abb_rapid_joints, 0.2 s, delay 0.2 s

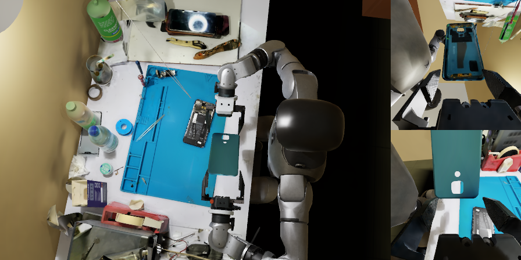R joints -24 -49 8 -39 34 50 64, 182 -31 162, -7 87 -49, 100 3 -9, 82. L joints 18 97 -2 -21 94 27 69, 176 107 244, 4 -100 -1, 100 4 -6, 81. Camera 244 195 1206, 2 -20 -98, -99 -13 0
T_ROB_R: MoveAbsJ [-24.4,-48.9,8.2,-38.8,34.3,50.4,64.2], vmax, fine, tool0;
T_ROB_R: g_MoveTo 82.2;
T_ROB_L: MoveAbsJ [17.9,96.7,-1.7,-21.2,94.0,26.8,68.6], vmax, fine, tool0;
T_ROB_L: g_MoveTo 81.3;

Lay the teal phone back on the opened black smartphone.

T_ROB_R: MoveAbsJ [-28.8,-46.5,9.2,-40.9,37.3,57.1,61.2], vmax, fine, tool0;
T_ROB_L: MoveAbsJ [17.9,96.7,-1.7,-21.2,94.0,26.8,68.3], vmax, fine, tool0;
T_ROB_L: g_MoveTo 68.0;
